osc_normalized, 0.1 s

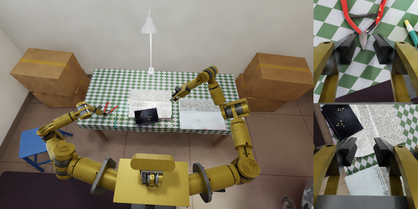R 554 -112 279, 19 38 -90, 94 -34 5, 31. L 510 465 31, 31 -9 -95, -34 -94 -2, 30. Camera -122 -13 1330, 50 1 -86, 5 -100 1

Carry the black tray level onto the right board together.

[0.000, 0.000, 0.000, 0.000, 0.000, 0.000, 0.30, -0.007, -0.022, 0.049, -0.041, 0.003, 0.022, 0.30]
